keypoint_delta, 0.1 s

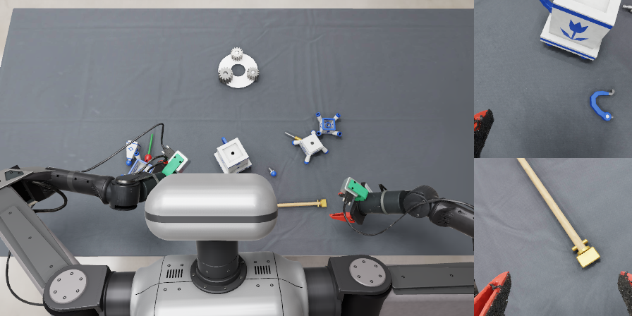R 306 1042 196, -63 77 13, 47 24 85, 72. L -130 998 269, 49 78 39, 73 -12 -68, 98. Camera 1142, 1 95 31, 100 -1 0

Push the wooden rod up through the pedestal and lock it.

R506510504497494502484491495 L506509507505495495514493505
